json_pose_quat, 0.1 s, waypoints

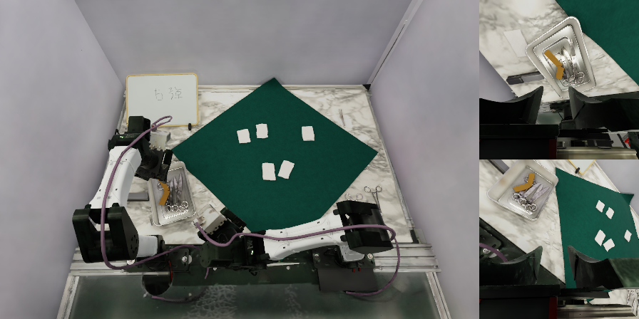R 97 94 120, 78 43 -46, 59 -74 33, 59. L 248 316 125, 25 -4 -97, -21 -98 -1, 60. Camera -154 41 950, 49 -1 -87, -2 -100 0
{"right": {"position": [0.097, 0.094, 0.120], "rotation": [0.032, -0.774, -0.363, -0.519], "gripper": 0.059}, "left": {"position": [0.248, 0.316, 0.125], "rotation": [0.009, 0.986, -0.103, 0.127], "gripper": 0.060}}

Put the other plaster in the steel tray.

{"right": {"rotation": [0.033, -0.774, -0.361, -0.519], "gripper": 0.060}, "left": {"position": [0.248, 0.314, 0.121], "rotation": [0.012, 0.987, -0.104, 0.122]}}
